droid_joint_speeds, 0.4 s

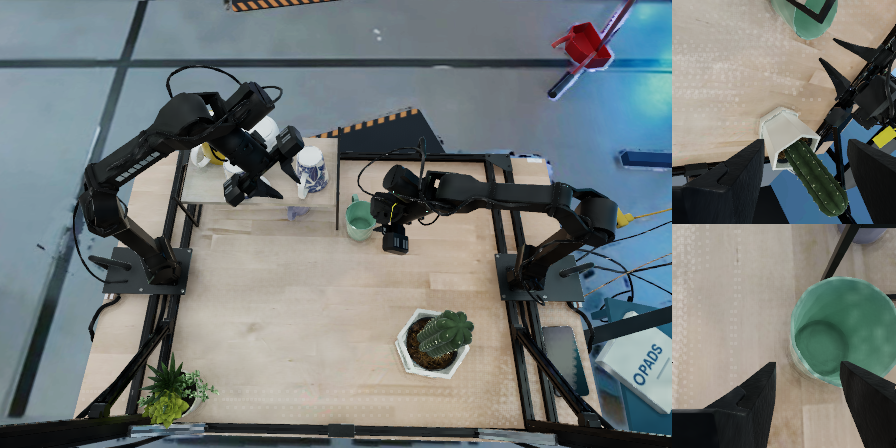R joints -18 90 64 -31 -6 -15, 108 -82 141, 8 53 -84, 100 -4 7, 34. L joints 29 90 108 -78 27 -93, 96 119 333, -18 -60 -78, 46 -75 47, 44. Camera -288 16 1037, 40 0 -92, 2 -100 0

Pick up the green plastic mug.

[-0.01, 0.01, 0.00, 0.01, 0.00, -0.01, 0.57, -0.12, 0.03, -0.04, 0.11, -0.01, -0.23, 0.44]
